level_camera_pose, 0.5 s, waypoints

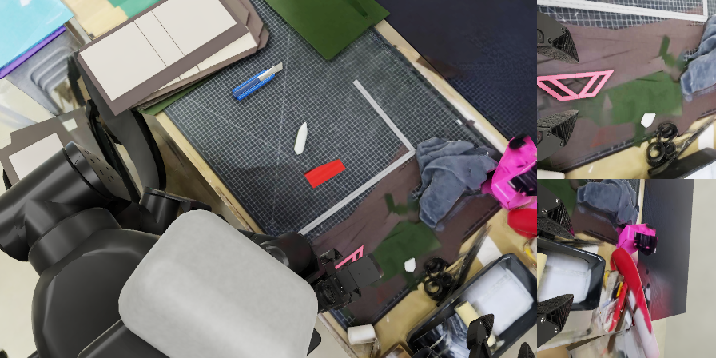R 443 822 -87, 55 57 60, 74 0 -67, 70. L 178 968 25, 47 85 25, 47 0 -88, 59. Camera 1024, 0 97 24, 100 0 0
R611706228555557560574500433070 L544742256547585525547500412059

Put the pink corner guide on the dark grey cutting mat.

R611705229555557561574500433070 L546753257546585525547500412059
